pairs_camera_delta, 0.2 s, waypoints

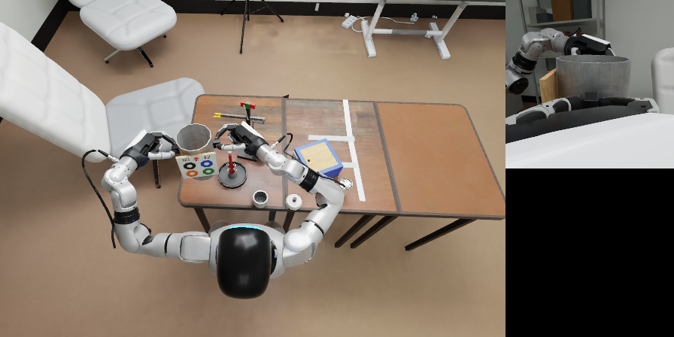R -114 -84 903, -98 17 -13, -22 -83 52, 16, tips -19 121 166, -20 148 171, -20 111 95, -39 113 88, -57 125 83. L -251 -64 895, 90 7 43, -19 -82 53, 16, tips 5 121 167, 5 149 170, 13 112 98, 34 115 95, 53 125 92. Camera 1067, 0 -49 -87

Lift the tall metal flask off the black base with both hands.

R: position x=-17 y=+12 z=+2 rotation rx=+2.6 ry=-3.3 rz=+0.0 grip=-16 little little_x=+0 little_y=+0 little_z=+0 | L: position x=-20 y=+15 z=+0 rotation rx=+4.9 ry=-2.0 rz=-1.8 grip=-16 thumb thumb_x=+0 thumb_y=+0 thumb_z=+0 index index_x=+0 index_y=-1 index_z=+0
